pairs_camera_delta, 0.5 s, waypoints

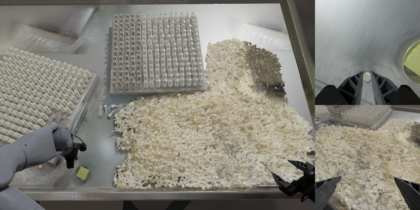R 452 228 940, -43 -38 82, 86 -44 25, 82. L -367 230 1154, 0 42 91, 18 89 -41, 12. Camera 1157, -1 -42 -91

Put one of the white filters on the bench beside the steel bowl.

L: position x=+0 y=-1 z=+1 rotation rx=+0.1 ry=+0.1 rz=-0.1 grip=+11
